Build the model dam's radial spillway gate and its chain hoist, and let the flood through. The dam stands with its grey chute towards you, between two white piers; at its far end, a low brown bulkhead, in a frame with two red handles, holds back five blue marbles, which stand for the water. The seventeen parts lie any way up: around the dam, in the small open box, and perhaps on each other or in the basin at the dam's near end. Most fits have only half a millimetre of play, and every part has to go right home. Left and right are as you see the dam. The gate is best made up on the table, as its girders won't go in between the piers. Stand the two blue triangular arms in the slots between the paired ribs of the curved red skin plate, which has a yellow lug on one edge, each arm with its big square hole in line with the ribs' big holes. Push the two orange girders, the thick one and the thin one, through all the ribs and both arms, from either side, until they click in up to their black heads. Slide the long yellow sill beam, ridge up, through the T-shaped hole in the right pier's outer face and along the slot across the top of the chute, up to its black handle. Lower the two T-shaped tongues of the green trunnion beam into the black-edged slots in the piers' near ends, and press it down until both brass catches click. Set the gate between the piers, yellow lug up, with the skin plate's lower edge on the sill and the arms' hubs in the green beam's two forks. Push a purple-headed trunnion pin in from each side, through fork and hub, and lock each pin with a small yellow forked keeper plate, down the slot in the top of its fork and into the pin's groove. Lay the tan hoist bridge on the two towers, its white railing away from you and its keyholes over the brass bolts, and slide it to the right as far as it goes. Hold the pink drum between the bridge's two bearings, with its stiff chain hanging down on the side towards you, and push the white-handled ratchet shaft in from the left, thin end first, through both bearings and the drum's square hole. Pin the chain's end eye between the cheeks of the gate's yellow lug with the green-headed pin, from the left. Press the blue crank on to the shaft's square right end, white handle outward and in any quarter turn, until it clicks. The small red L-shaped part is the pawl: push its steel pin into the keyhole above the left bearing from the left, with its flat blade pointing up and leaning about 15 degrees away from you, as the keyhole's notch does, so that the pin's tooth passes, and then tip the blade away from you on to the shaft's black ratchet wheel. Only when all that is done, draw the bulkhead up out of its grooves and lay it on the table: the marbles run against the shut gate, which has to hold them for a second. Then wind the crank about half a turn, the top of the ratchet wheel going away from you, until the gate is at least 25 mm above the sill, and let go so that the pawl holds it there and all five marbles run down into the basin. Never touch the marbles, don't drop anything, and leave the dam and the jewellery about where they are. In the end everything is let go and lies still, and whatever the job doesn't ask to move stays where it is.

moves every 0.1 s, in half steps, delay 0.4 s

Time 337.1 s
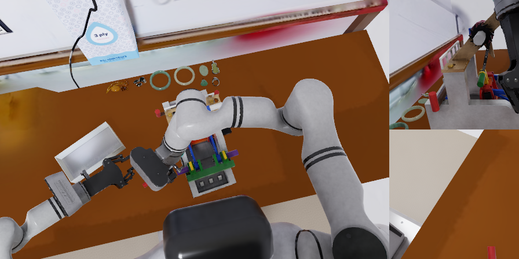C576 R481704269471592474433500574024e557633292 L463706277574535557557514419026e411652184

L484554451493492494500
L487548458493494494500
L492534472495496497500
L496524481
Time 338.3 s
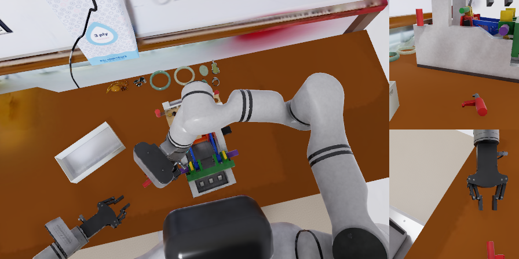C576 R484699270471592474433500574024e559630293 L453734253569539561566500425026e420660181

L531504527
L549504539498498498500
L555506547
L552506544498500498500
L545508539
L534508532
L527510524
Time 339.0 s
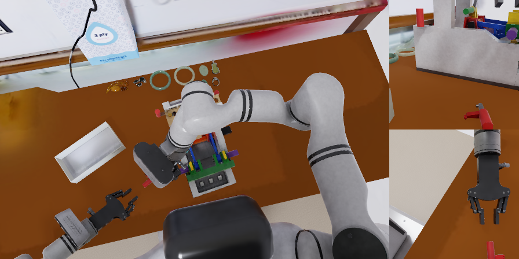C576 R484699270471592474433500574024e559630293 L460734259569539562567498426026e422662181

L515512516
L508510508
L503506503500500500474
L502502500500500500474
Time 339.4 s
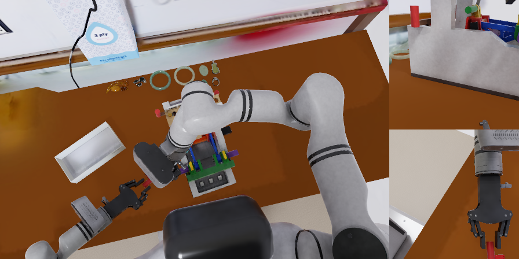C576 R484699270471592474433500574024e559630293 L468736266569538561567497426026e425665183

L500502500500500500485
L500502500500500500487
L500502500500500500487
L500502500500500500487
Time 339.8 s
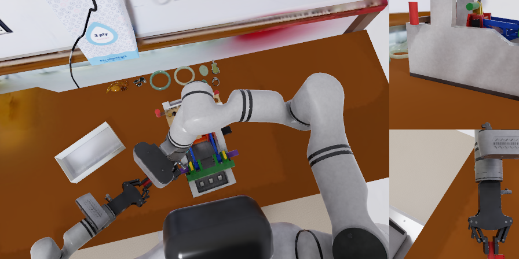C576 R484699270471592474433500574024e559630293 L470737268569538562568497426014e426666185

hold
hold
hold
hold
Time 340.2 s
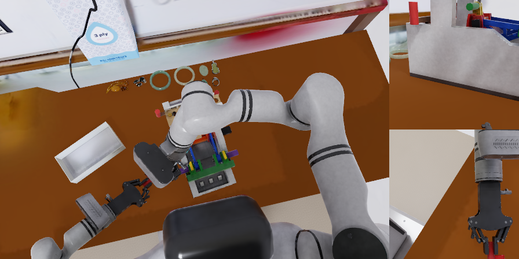C576 R484699270471592474433500574024e559630293 L470737268569538562568497426013e426666185

R507480508500502498500 L500486500
R511462515501506496500 L500470500
R518442529504508493500 L509446506513508507490
R527430535506510489500 L516434510526514514490
R536416551509516488500 L526416520541522519490
R544408559511520486500 L529408525550526523490
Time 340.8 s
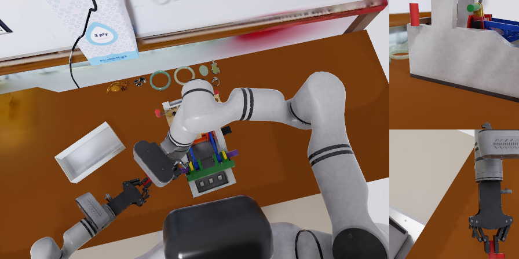C576 R484696271472593475434501575024e559628294 L470736268569538562568497426013e425665184

R550408568514526485500 L537400529556526525490
R556412570514528485500 L539398527558524525490e509506496
R562430573514532485500e513450495 L539398529558522525490e512510501
R564444572516534485500e518460494 L541396529560522526490
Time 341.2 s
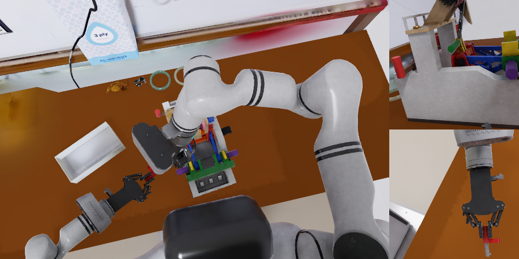C576 R491681279478596481442503581024e560616295 L474721272572533561557522421013e424662180

R565474566515534487500 L539400527556520523490
R562492561515534489500 L537406527555518520490
R555514549512530490500 L534418522549514517490
R543526536510524494500 L533424519544512516490
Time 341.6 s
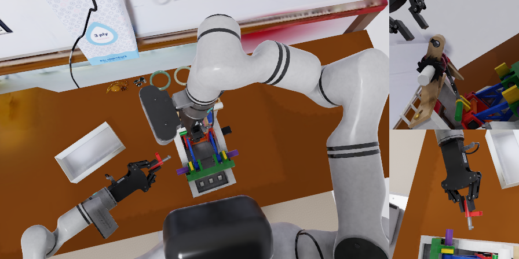C576 R503665293486599494461500592024e563603294 L481701278577522559535564431013e424663181

R528530523505516497500 L527436516536510512490
R517528516504510499500 L523446515531508509490e512516521
R508516508 L524468511519504506490e515516516
R503506503 L527480506510504502490
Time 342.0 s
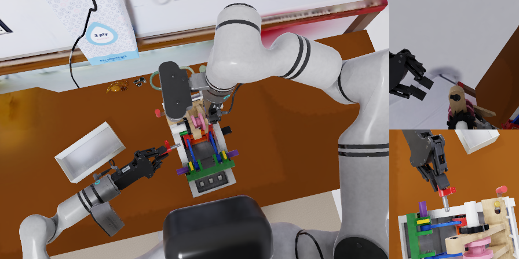C576 R514664303494600506483493598024e568600294 L488683283581512557516589458013e425665184

L518490502
L508492500
L504494499
L502496498
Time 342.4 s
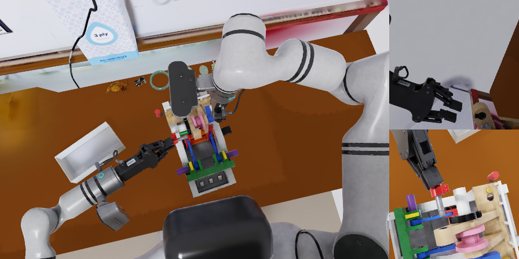C576 R518668306495600508489491599024e571602294 L493675287583508555508596474013e426668188

L503496497
L503496497
L503496497
hold
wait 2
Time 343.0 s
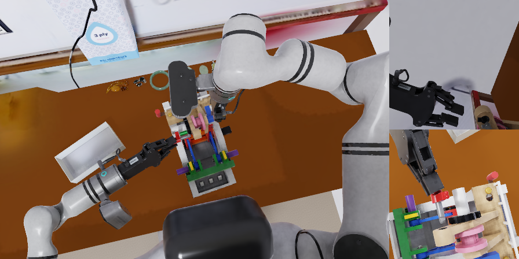C576 R518669306495599509489491599024e571602294 L494674287583507555508596475013e426668189

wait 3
L502500500502498502490
L504500501
L505502503
L507500504
L507500504
L505500505
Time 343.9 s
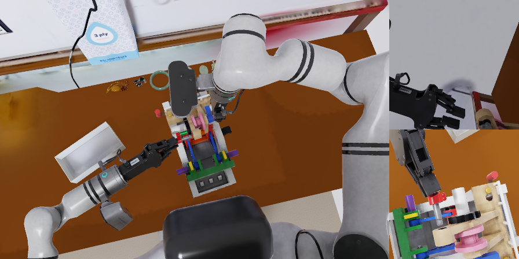C576 R518669306495599509489491599024e571603294 L495674286583507555508597475014e427668189

L507500506
L509498504
L509498504
L507498504
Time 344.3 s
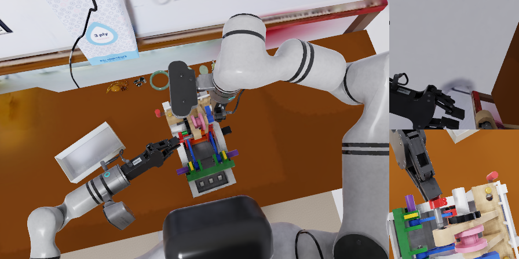C576 R518669306495600509489491599024e571603294 L496674287583507555508597475014e427668189

L507498504
L505498503
hold
hold
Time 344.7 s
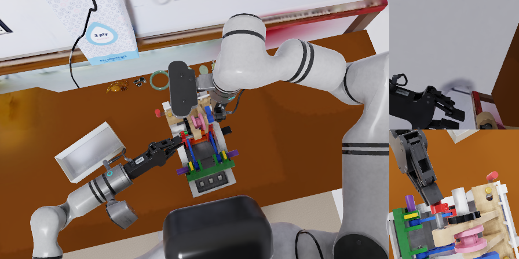C576 R518669306495600509489491599024e571603294 L497674287583507555508597475014e428669189

hold
hold
hold
hold
L505500503
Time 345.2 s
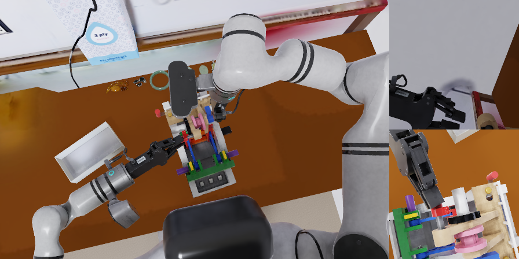C576 R518669306495600509489491599024e571603294 L498674288583507555508597475014e428669189

L511500505
L513500505502502500490
L510500502
L506500501
L506500501
L506500501
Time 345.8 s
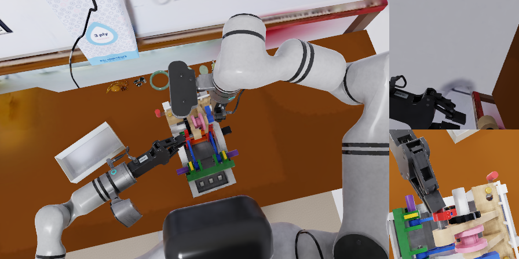C576 R518669306495600509489491599024e571603294 L500674288583507555507597476014e428669190

L506500501
L506500501
L507500504
L503500503
